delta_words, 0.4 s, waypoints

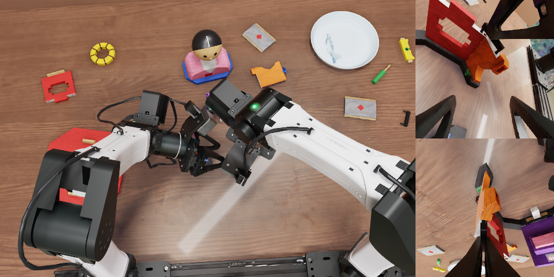R 96 742 259, 13 96 25, -87 -1 49, 5. L 11 772 231, 90 43 -5, 23 -57 -79, 60. Camera 850, -2 94 33, 100 2 0

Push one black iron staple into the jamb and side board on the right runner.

R down 10 near 1 tipaway 1 tipright 1 close 5 L right 0 open 1
